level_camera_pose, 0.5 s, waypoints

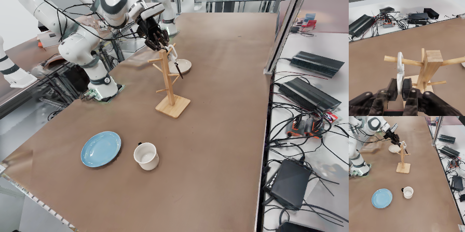R -78 352 723, 48 77 -42, -67 1 -75, 6. Camera 644, -9 75 66, 99 12 0
R480588431548577458433501425006

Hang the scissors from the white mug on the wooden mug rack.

R480589429549576458434501425000
